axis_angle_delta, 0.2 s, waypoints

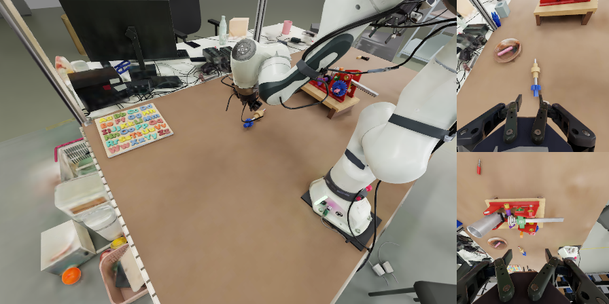R 322 -116 382, 6 50 -87, -99 11 -1, 78. L 484 540 161, 24 -46 -85, -97 -19 -17, 44. Camera 4 1086 669, 47 -45 -76, -62 -78 7

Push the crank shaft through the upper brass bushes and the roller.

right position: 0.0 0.0 0.0; rotation: 0.65 0.35 -0.67 0.1; gripper: 7.8
left position: 0.1 0.0 -0.4; rotation: -0.65 0.67 0.35 0.2
